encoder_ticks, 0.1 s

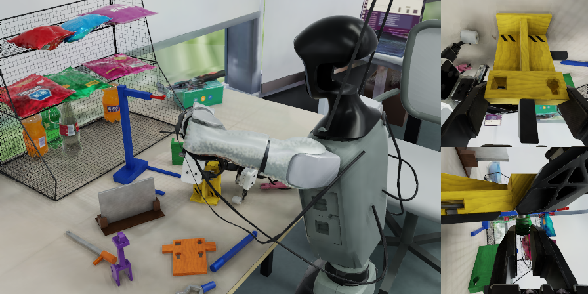R joints -23 -40 46 -4 -51 9 -27, 325 -46 93, 80 57 18, -16 -9 98, 16. L joints -107 43 -98 9 97 -40 25, 321 -9 90, 15 -50 -85, 96 28 0, 70. Camera -261 819 710, 48 -73 -49, -84 -55 0
1791,1593,2573,2005,1469,2151,1736,16,826,2538,933,2152,3149,1592,2335,70

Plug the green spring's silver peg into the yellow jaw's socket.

1791,1602,2580,1998,1460,2161,1741,0,826,2539,934,2150,3148,1592,2336,29
